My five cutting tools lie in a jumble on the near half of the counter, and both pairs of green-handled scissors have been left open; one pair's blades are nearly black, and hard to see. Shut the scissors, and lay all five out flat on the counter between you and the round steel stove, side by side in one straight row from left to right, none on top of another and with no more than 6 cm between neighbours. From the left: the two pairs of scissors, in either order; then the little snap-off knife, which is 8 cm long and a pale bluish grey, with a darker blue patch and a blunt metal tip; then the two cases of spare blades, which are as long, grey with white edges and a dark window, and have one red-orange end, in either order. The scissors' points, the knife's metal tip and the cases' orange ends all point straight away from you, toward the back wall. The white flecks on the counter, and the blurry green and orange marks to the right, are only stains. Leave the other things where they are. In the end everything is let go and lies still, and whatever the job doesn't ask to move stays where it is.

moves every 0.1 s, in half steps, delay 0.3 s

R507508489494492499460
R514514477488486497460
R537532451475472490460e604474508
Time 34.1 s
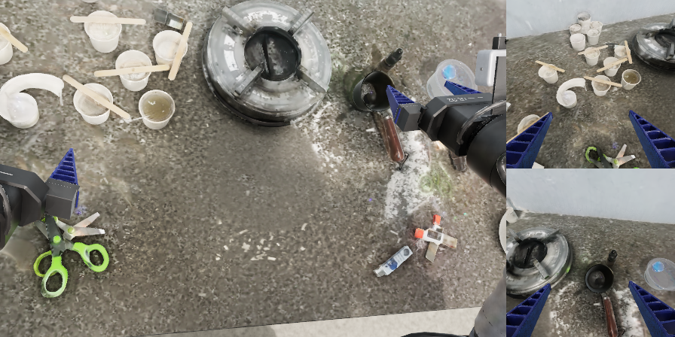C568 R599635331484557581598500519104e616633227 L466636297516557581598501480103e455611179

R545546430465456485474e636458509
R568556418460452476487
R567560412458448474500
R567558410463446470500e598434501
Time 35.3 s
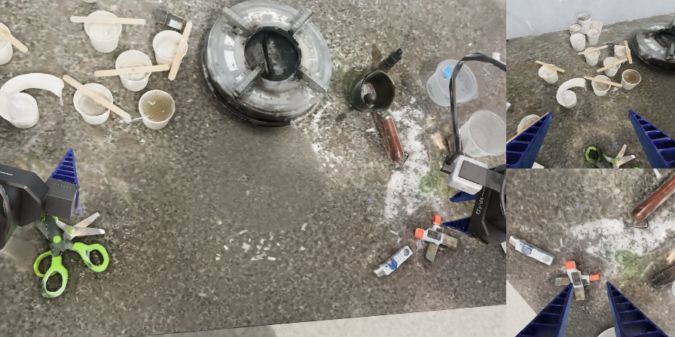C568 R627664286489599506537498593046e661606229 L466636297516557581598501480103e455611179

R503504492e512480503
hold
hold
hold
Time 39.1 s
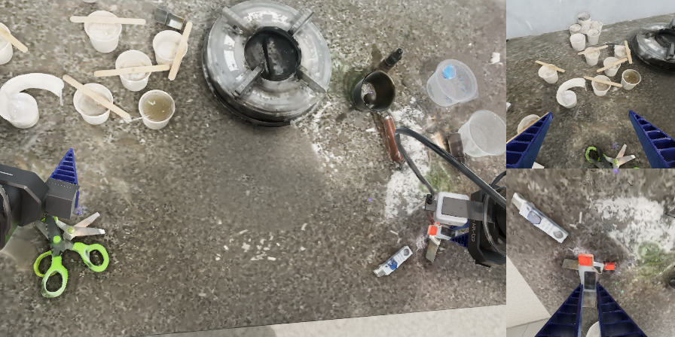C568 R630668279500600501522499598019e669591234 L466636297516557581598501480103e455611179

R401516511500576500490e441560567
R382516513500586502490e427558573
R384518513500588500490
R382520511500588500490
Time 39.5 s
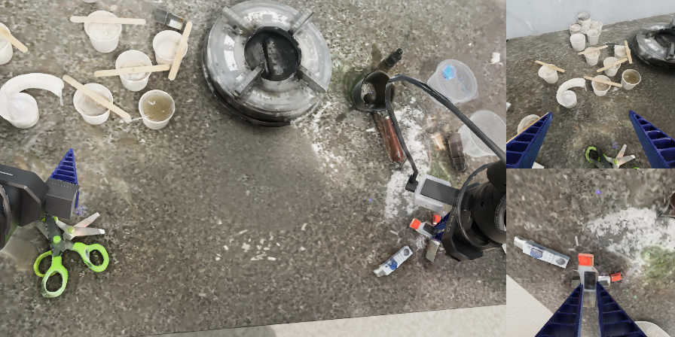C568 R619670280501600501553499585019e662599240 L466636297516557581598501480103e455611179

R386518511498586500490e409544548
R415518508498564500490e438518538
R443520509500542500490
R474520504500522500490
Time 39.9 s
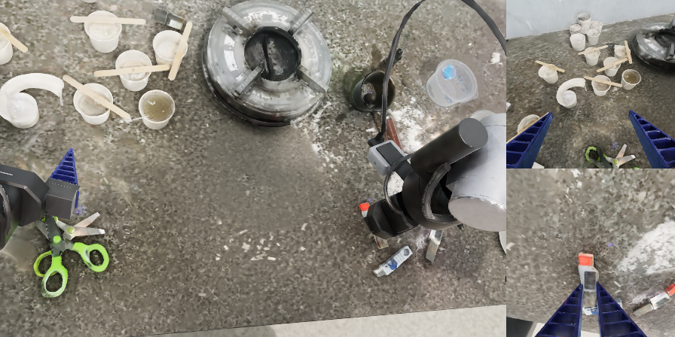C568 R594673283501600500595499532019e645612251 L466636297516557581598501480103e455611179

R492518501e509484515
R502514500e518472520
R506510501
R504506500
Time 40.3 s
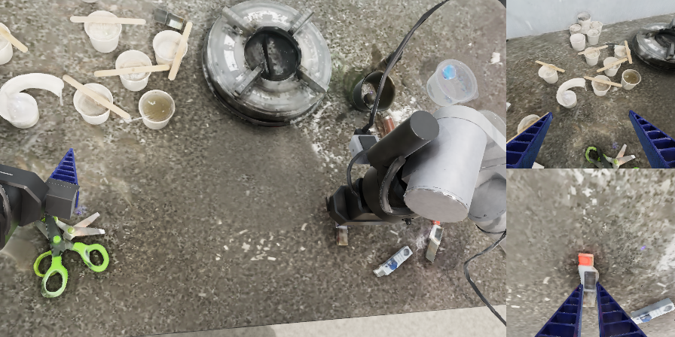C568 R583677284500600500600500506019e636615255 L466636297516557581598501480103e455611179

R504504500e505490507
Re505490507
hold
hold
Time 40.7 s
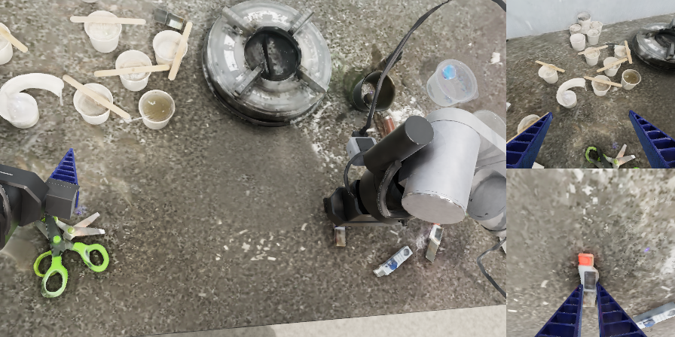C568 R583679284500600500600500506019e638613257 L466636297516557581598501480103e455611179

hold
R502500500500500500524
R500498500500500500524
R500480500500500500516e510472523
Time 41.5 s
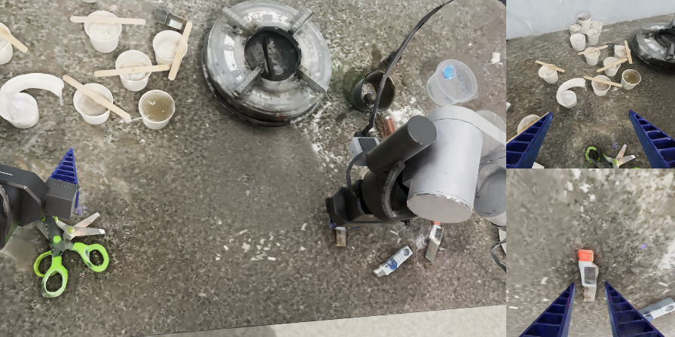C568 R583676284500600499600500505041e641608260 L466636297516557581598501480103e455611179

R602488488502528500500e595438457
R622500479500532498500
R626500480500534500500
R624500480500534500500
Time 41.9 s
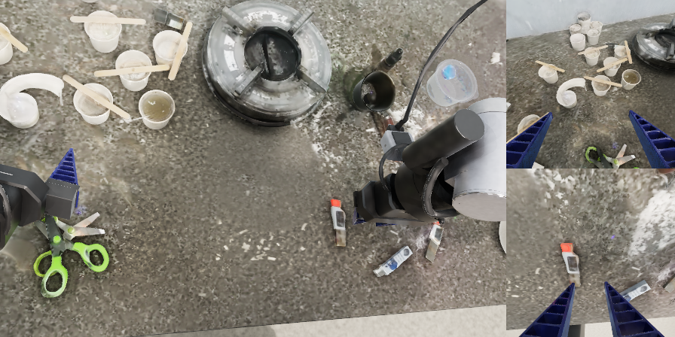C568 R593669283500600500600500495041e650599259 L466636297516557581598501480103e455611179

R622498481500532500500
R588498484498522500500
R559500492498516498500
R524500496500508500500
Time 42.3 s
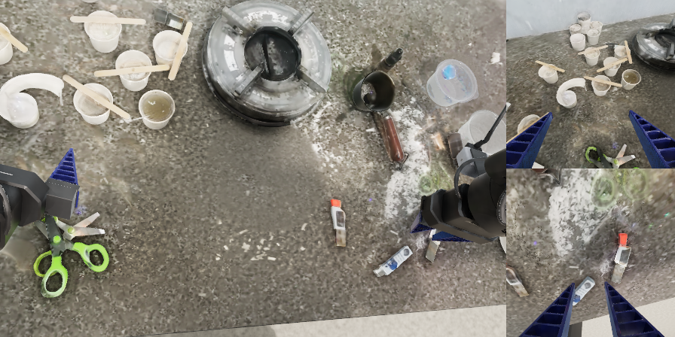C568 R619669280500600500596500471041e668586243 L466636297516557581598501480103e455611179

R510500499
hold
hold
hold
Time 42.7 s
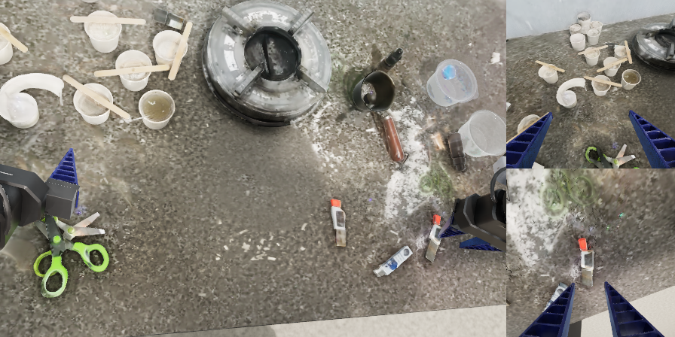C568 R629669278501600499592499462041e672578237 L466636297516557581598501480103e455611179

R498510504
R497520508
R499532506
R499538506
R498534502
R500528500
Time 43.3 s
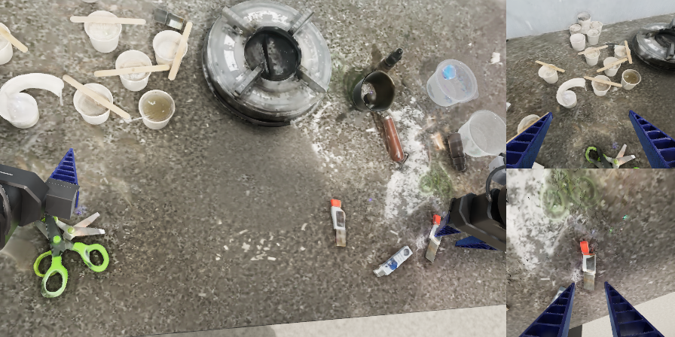C568 R629672279501600499592499462041e672580237 L466636297516557581598501480103e455611179

R500518500
R500512498
R500506498
hold
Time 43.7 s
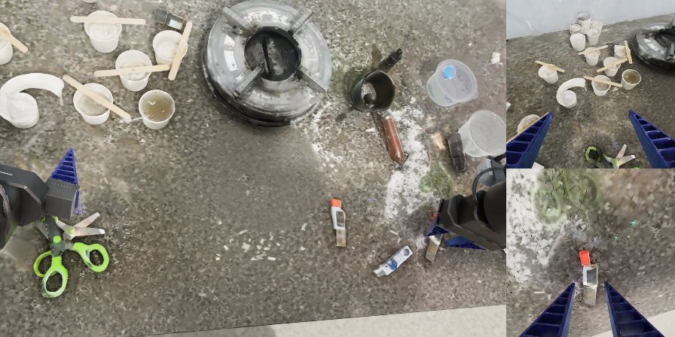C568 R629678280501600500592499462041e670585237 L466636297516557581598501480103e455611179

hold
hold
R500502498500500500467
R498502498500500500467
R498502500500500500481
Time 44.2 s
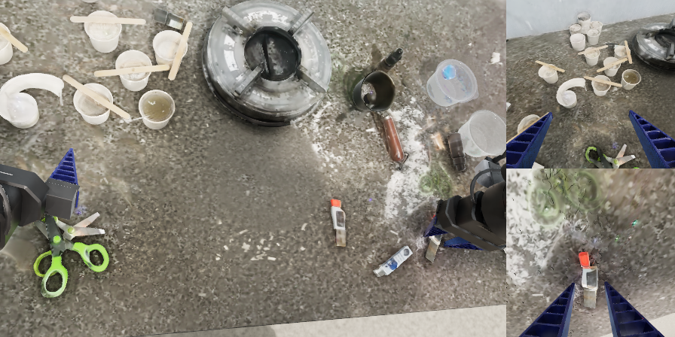C568 R629679280501600499592499462041e670586237 L466636297516557581598501480103e455611179

R498500500500500500491
R498500498500500500491
R498500498500500500491
R500486498
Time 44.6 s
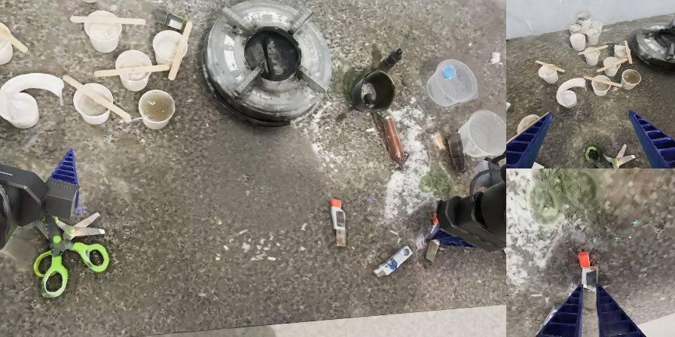C568 R629679280501600500592499462017e670586237 L466636297516557581598501480103e455611179

R500472500
R502456502
R502448504
R501466506
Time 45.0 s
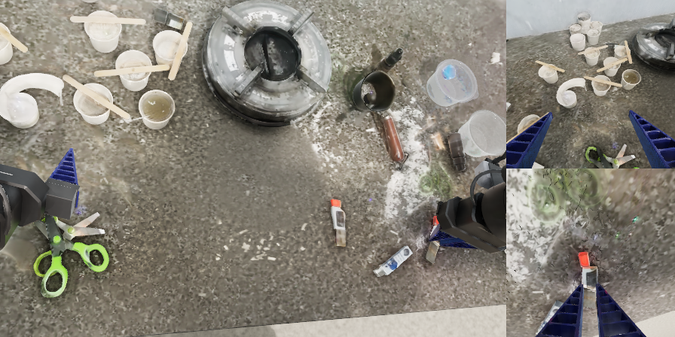C568 R629677279500600499592499462017e670584237 L466636297516557581598501480103e455611179

R501488506
R500496502
R502496502
R502496502
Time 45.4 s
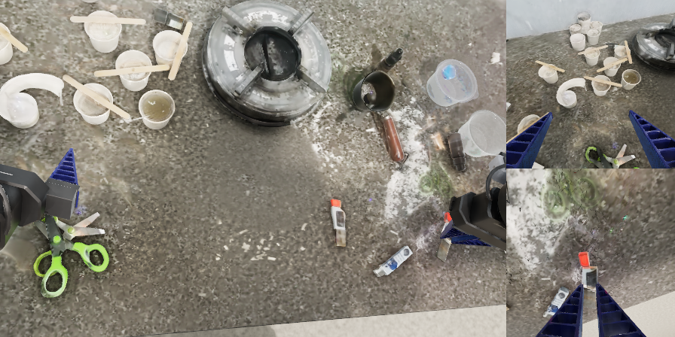C568 R629671279501600499592499462017e672580237 L466636297516557581598501480103e455611179

R502496502
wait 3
R484502502500496500490
R468504503500492500490
R429508505500484500490
R401512507500476500490
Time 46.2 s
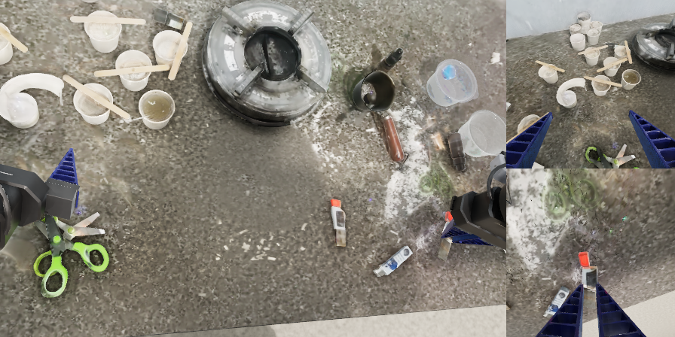C568 R629670279501600500593499462017e671581238 L466636297516557581598501480103e455611179

R379512509500470502490
R376512510500470502490
R374512510500472502490
R376514510500472500490
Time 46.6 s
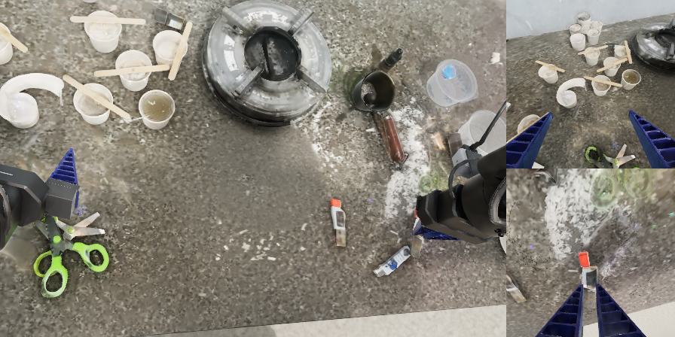C568 R613672280501600500597499475017e664591246 L466636297516557581598501480103e455611179

R382514511500472498490
R391514510500474498490e407510566
R427514507500482500490e439492548
R459514506500488500490
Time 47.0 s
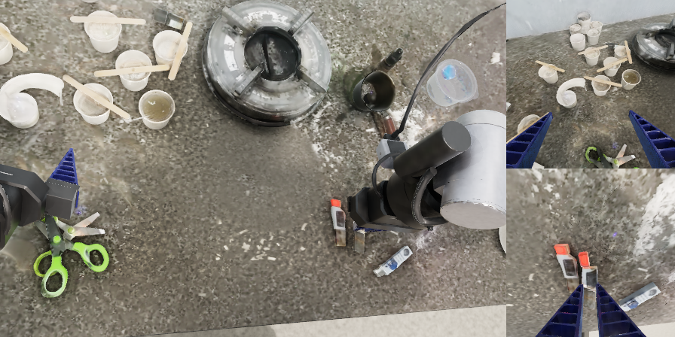C568 R587674282500600500600500496017e646603260 L466636297516557581598501480103e455611179

R484516500
R492514499
R500510500e501484510
R500508498e503480514
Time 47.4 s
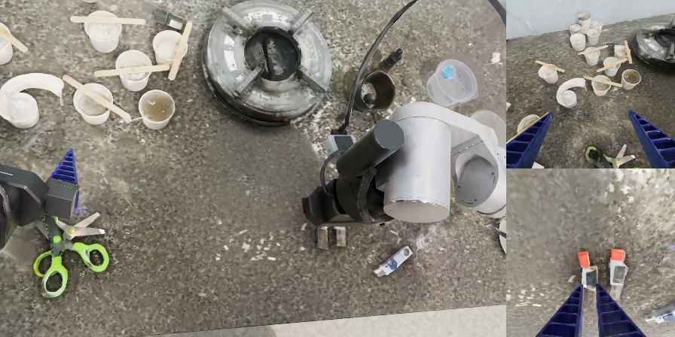C568 R573677283501600499600499508017e634604269 L466636297516557581598501480103e455611179

R504504504
hold
hold
hold
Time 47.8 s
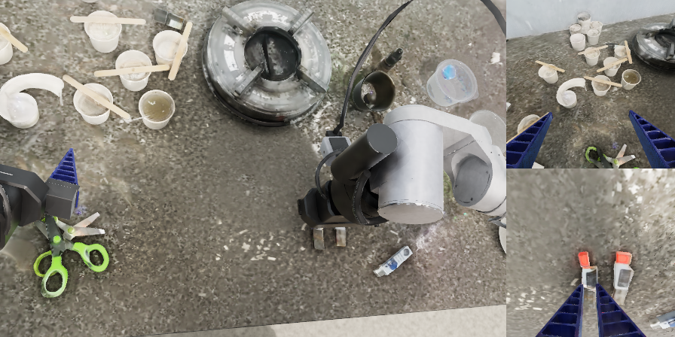C568 R573678283500600500600500508017e634602270 L466636297516557581598501480103e455611179

hold
R500500500500500500516
R500500500500500500516
R500482500500502500512
R500464500
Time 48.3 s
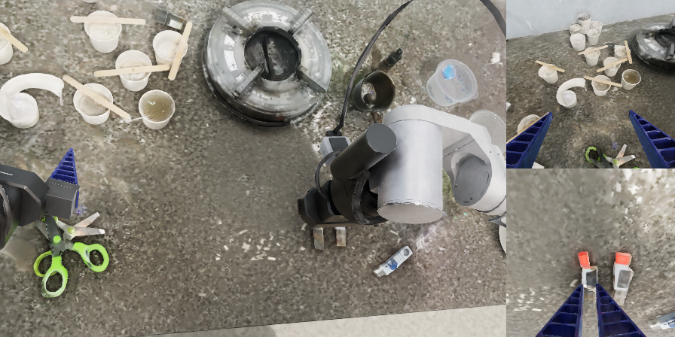C568 R573679284501600500600499508019e634602271 L466636297516557581598501480103e455611179

R504452500502490500500e510460521
R508450499502482500500e514452521
R525468492502456500500
R540488484500432500500
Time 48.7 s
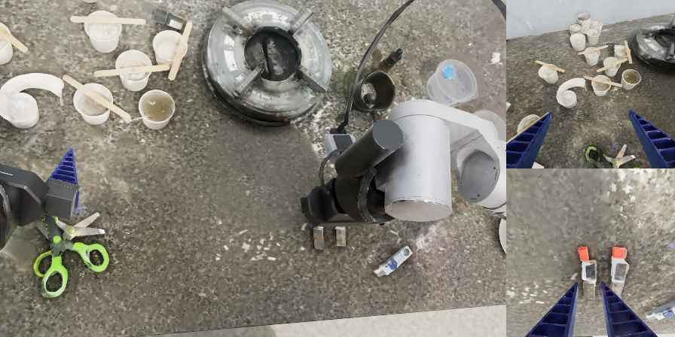C568 R573674283501600499600499508032e635599271 L466636297516557581598501480103e455611179

R550498477500420500500
R553500475500414500500
R553500473500414500500
R553500475500414500500
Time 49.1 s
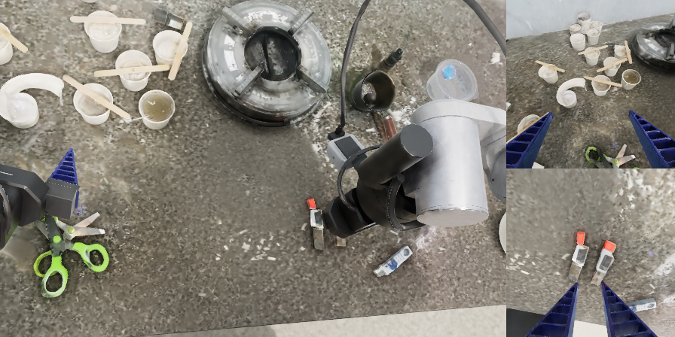C568 R579669281501600500589499545032e640591273 L466636297516557581598501480103e455611179

R555500475500414500500
R555500473500414500500
R553500471500414500500
R553500471500414500500
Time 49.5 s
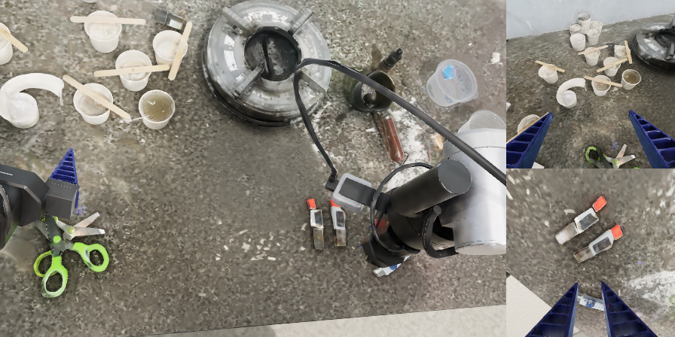C568 R591669276500600501542499591032e650585269 L466636297516557581598501480103e455611179

R553500473500418500500
R551500473498422500500e543468452
R534502477498444500500e530480463
R519500486500468500500
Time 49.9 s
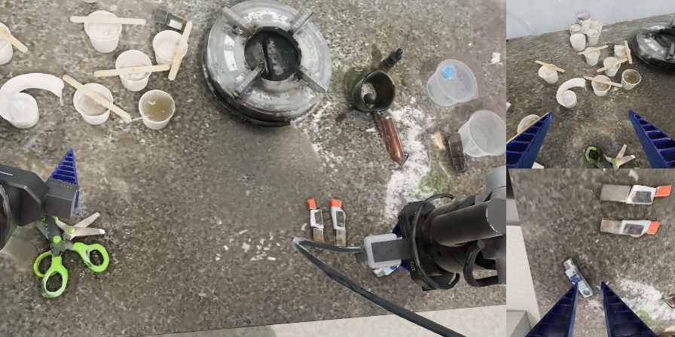C568 R603669272500600501478499598032e659577262 L466636297516557581598501480103e455611179

R509500493500484500500
R502500496
hold
hold
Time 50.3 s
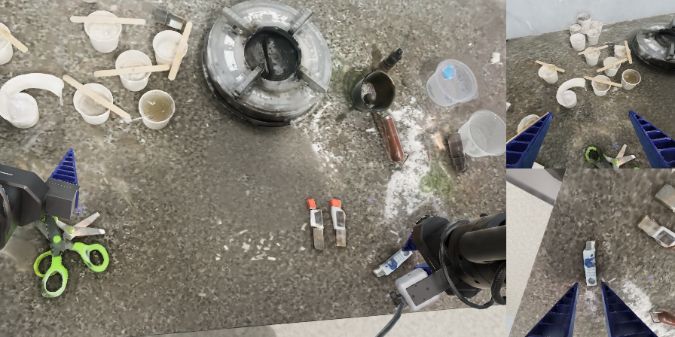C568 R610669268500600501445499583032e665572256 L466636297516557581598501480103e455611179

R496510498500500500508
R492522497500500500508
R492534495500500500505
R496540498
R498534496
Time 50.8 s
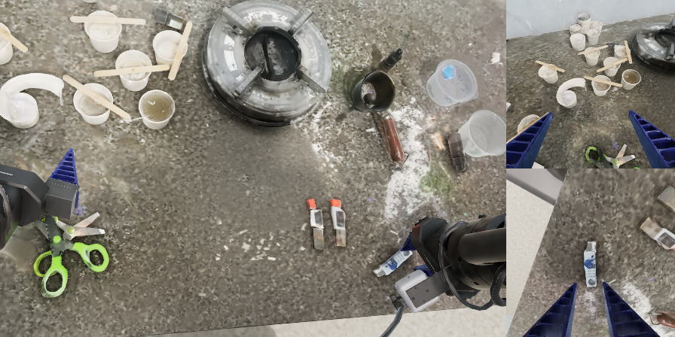C568 R609670268499600501444499583037e665573256 L466636297516557581598501480103e455611179

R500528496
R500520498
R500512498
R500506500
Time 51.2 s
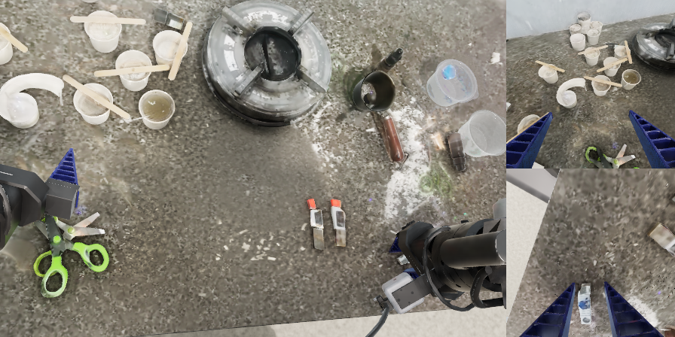C568 R608677268499600501444499583040e663577256 L466636297516557581598501480103e455611179

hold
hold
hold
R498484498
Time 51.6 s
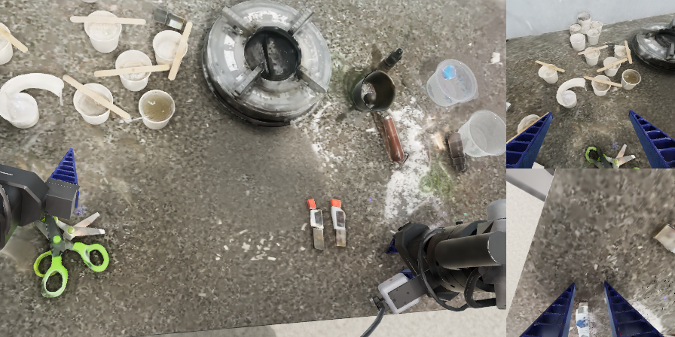C568 R608679268500600501444499583040e663579256 L466636297516557581598501480103e455611179

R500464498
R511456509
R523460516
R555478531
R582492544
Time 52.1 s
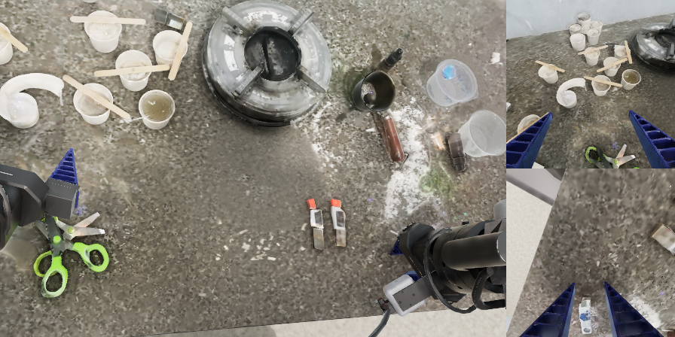C568 R609675267500600500444500583040e664576255 L466636297516557581598501480103e455611179

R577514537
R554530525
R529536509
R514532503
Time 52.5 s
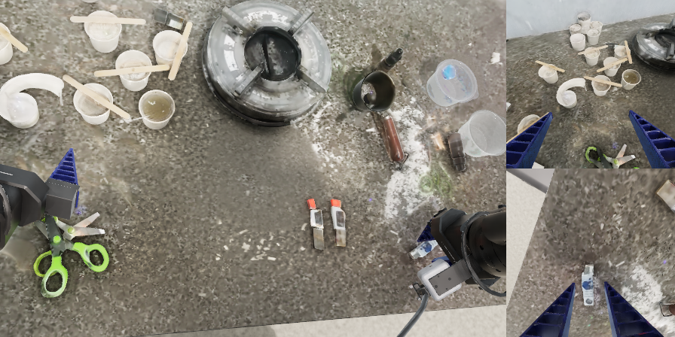C568 R621672273499600501443499582040e669566250 L466636297516557581598501480103e455611179

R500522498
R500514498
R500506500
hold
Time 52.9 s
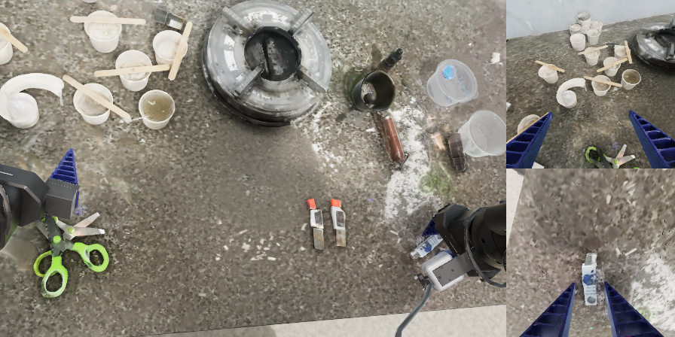C568 R626678276499600501444499583040e669567248 L466636297516557581598501480103e455611179

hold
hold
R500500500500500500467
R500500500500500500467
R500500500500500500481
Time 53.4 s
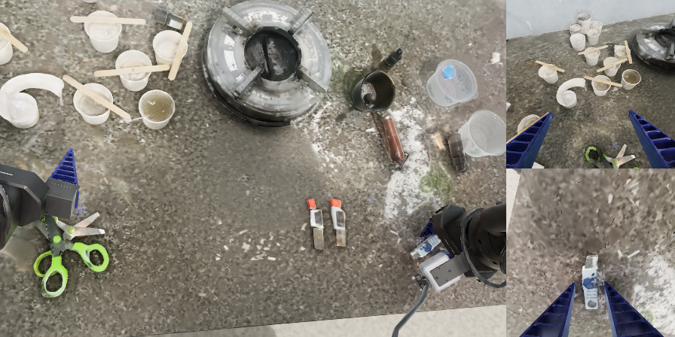C568 R626679276500600501444499583040e669568249 L466636297516557581598501480103e455611179

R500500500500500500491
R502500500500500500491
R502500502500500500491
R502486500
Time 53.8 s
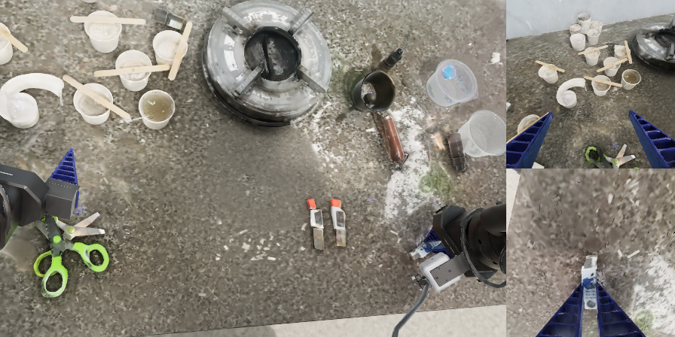C568 R626679276499600501444499583017e669567249 L466636297516557581598501480103e455611179

R502472500
R498456504e500464498
R497448506e500458496
R500468502
R500490502
hold
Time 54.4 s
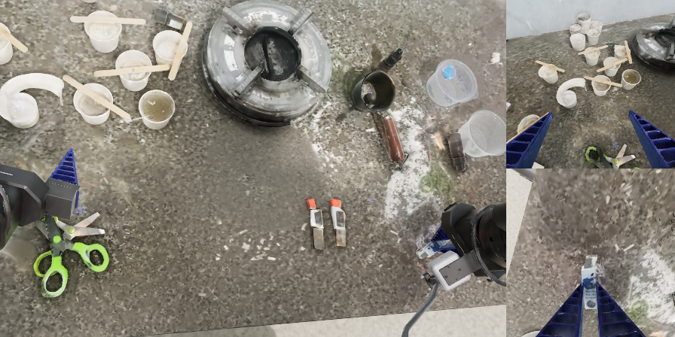C568 R626673275499600501444499583017e670563248 L466636297516557581598501480103e455611179

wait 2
R488500501500510500490
R476502502500522500490
R445504507500548500490
R422506513500568500490
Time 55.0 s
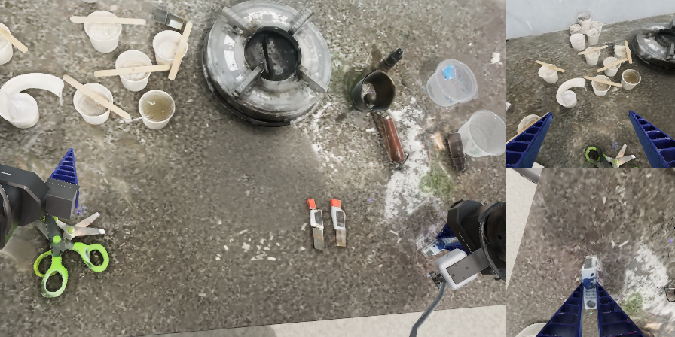C568 R626670276500600501446499584017e669561248 L466636297516557581598501480103e455611179

R408506515502576502490
R406508515502582500490
R404508515500582500490
R404508517502582500490
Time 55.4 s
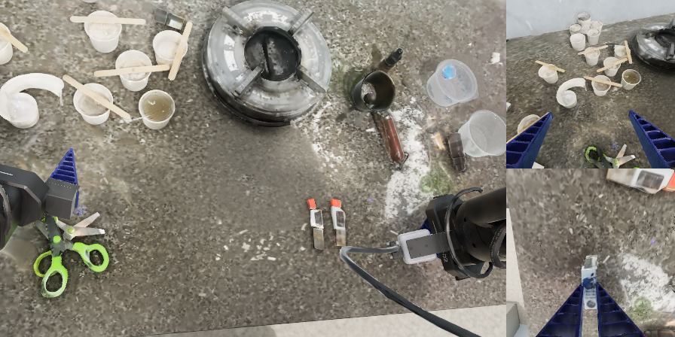C568 R614672276500600500484500599017e664570257 L466636297516557581598501480103e455611179

R406508517502584500490e431574534
R406508515502584502490e429574525
R406510513500586502490
R406510513500586500490
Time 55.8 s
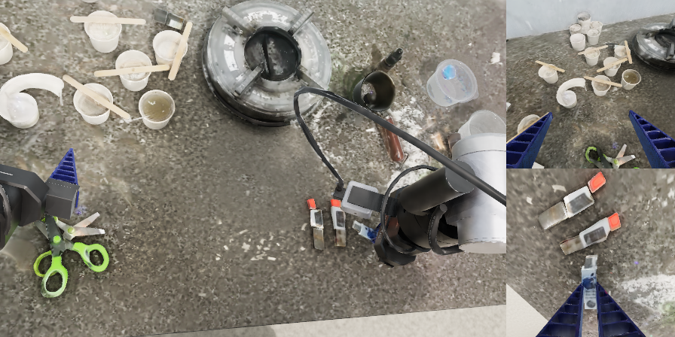C568 R594674279501600500546499589017e650584269 L466636297516557581598501480103e455611179

R412510514500580500490
R416508514500574500490
R443508511500552500490
R465508509502530500490
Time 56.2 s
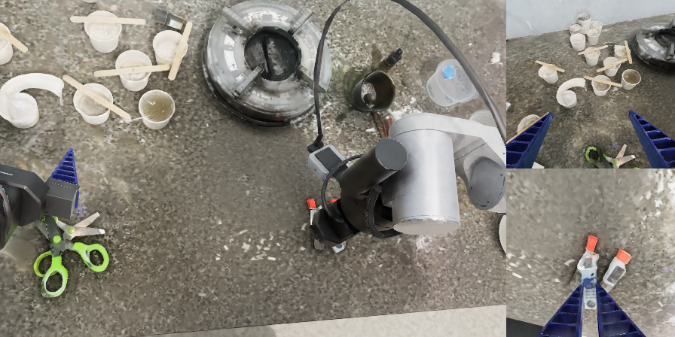C568 R574676281501600500590499543017e635597273 L466636297516557581598501480103e455611179

R485510507502516500490
R496510500e497490508
R500506500e501484510
R502504504
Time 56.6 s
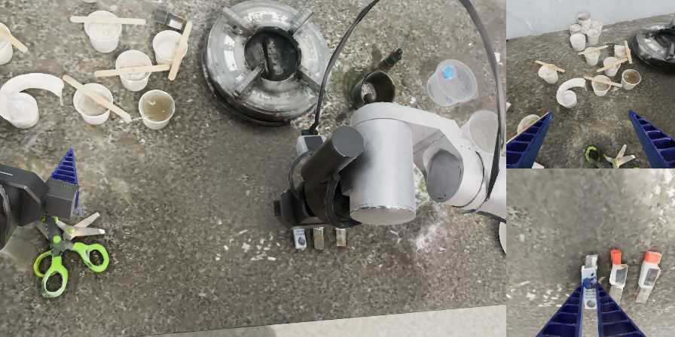C568 R563678283501600500599499511017e625601274 L466636297516557581598501480103e455611179

hold
hold
hold
hold
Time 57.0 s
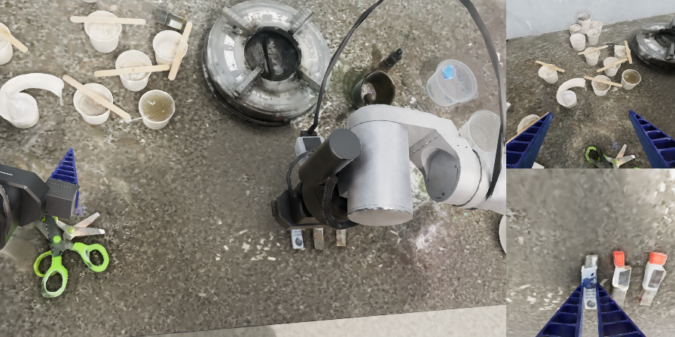C568 R563679283501600500600499509017e625600275 L466636297516557581598501480103e455611179

R500500500500500500515 L502512500490490501462
R500500500500500500515 L504526500480480504462
R500480500500500500511 L521546494460466502476
R500460500 L526566480440450500494
R512430505 L534570461434446494500
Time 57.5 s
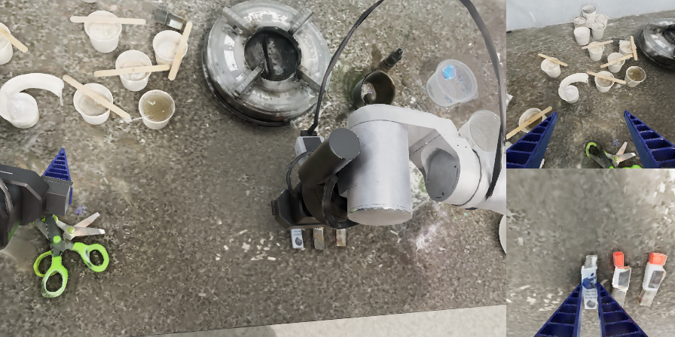C568 R563679283501600500600499509025e625600275 L465639297510562578599501486081e455613184

R526412504e530440519 L534578441431442487500e456468648
R565406512e568424508 L532578417434442478500e429428592
R599408517 L519582389432440475500e446438545
R619434517 L511560409452456481500
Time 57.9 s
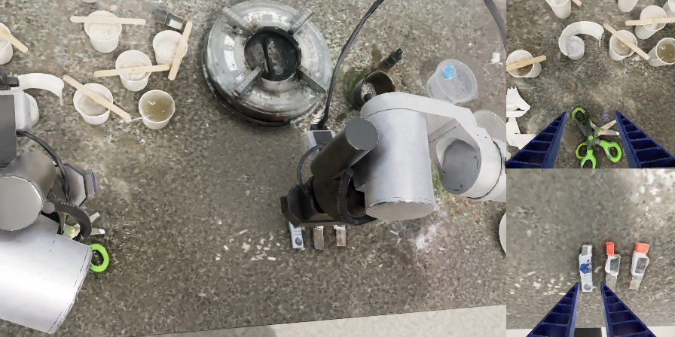C568 R565669282501600499600499509030e629595276 L470653289490589544597499524066e452618208

R625456516 L508538438471474485500
R631480512 L507518469487488491500e483482490
R629492514 L499506490e474466502
R625500512
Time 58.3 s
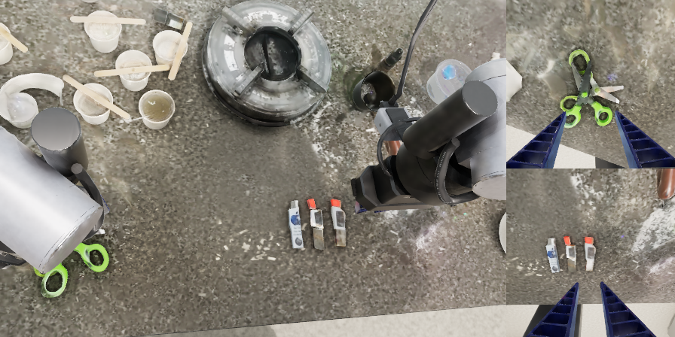C568 R586653286501600500600499510030e646581272 L475667271497600504583500556066e443609218

R619500511
R588500508 Le481470508
R558498505 Le475460512
R524498502
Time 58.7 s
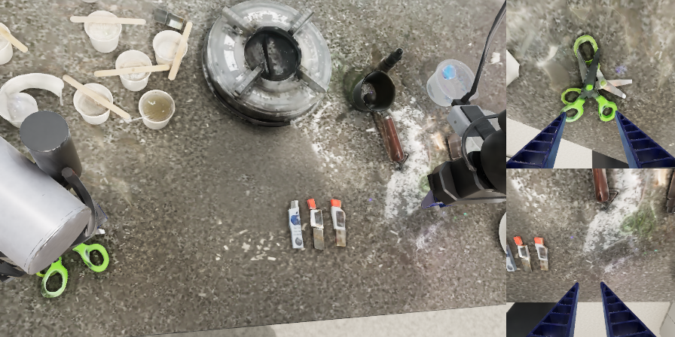C568 R613652289500600500599499510030e664570258 L475668268500600500581500559066e441606217

R508500501
hold
hold
hold
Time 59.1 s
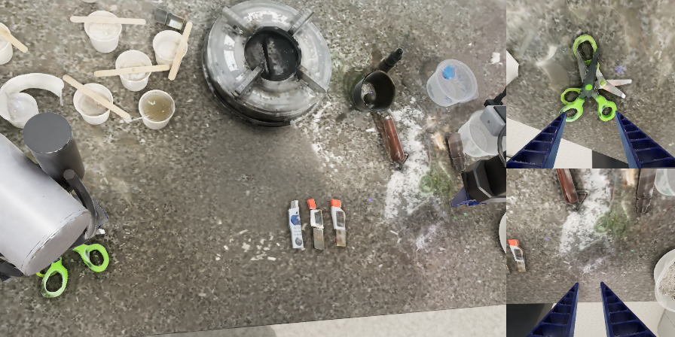C568 R623652290501600500600499509030e668565251 L475668269500600500581500559066e438602218

hold
hold
hold
hold
